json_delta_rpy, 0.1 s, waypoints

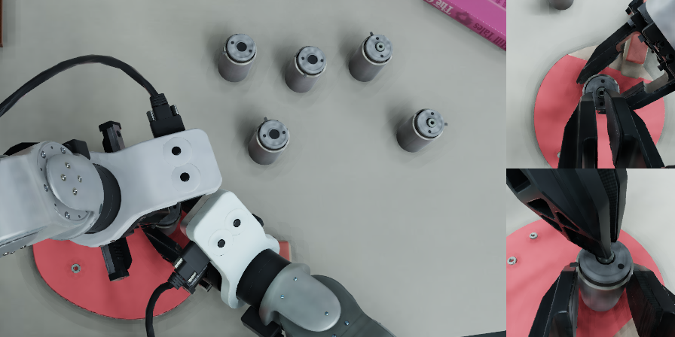R 282 -42 40, 60 69 -40, 75 -66 -1, 31. L 281 -41 80, 13 -49 -86, -97 -25 0, 6. Camera 147 -3 733, 24 -17 -96, -6 -98 16

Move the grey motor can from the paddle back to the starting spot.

{"right": {"position": {"x": 0.5, "y": -0.8, "z": 0.0}, "rotation": {"roll": -0.1, "pitch": -0.1, "yaw": 0.1}, "grip": 0.35}, "left": {"position": {"x": -2.1, "y": 0.5, "z": -5.5}, "rotation": {"roll": 0.3, "pitch": 0.4, "yaw": 0.3}, "grip": 0.00}}
